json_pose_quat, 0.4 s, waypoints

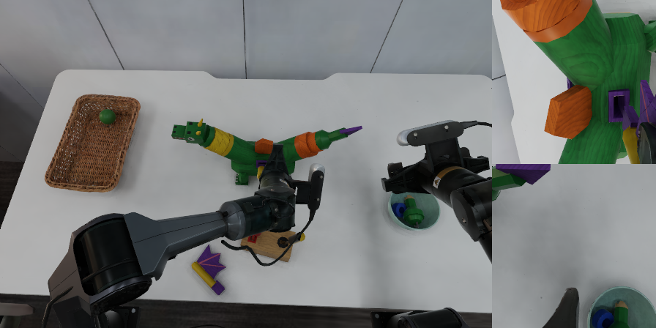R 283 -305 276, 63 -6 -77, 16 -97 21, 81. L 311 -43 160, 62 -3 -78, -78 9 -62, 4. Camera -3 -1 855, 44 3 -90, 1 -100 -3
{"right": {"position": [0.283, -0.305, 0.276], "rotation": [0.072, 0.935, 0.110, 0.330], "gripper": 0.081}, "left": {"position": [0.311, -0.043, 0.160], "rotation": [0.234, -0.635, 0.699, -0.233], "gripper": 0.004}}

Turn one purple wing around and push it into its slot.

{"right": {"position": [0.282, -0.305, 0.276]}, "left": {"position": [0.315, -0.043, 0.158], "rotation": [0.237, -0.634, 0.697, -0.238], "gripper": 0.000}}
